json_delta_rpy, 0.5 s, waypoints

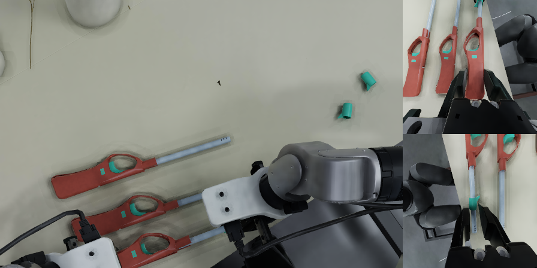R 178 -83 31, -1 52 -85, 95 -25 -17, 14. L 221 83 33, -13 -61 -78, -98 20 1, 29. Camera 157 -11 827, 19 -12 -97, -54 -84 0

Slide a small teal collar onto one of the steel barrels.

{"right": {"position": {"x": 1.1, "y": 35.0, "z": -2.0}, "rotation": {"roll": 11.8, "pitch": -8.7, "yaw": -3.6}, "grip": 0.13}, "left": {"position": {"x": -0.5, "y": -4.4, "z": -4.0}, "rotation": {"roll": -0.9, "pitch": -0.2, "yaw": -3.1}, "grip": 0.21}}
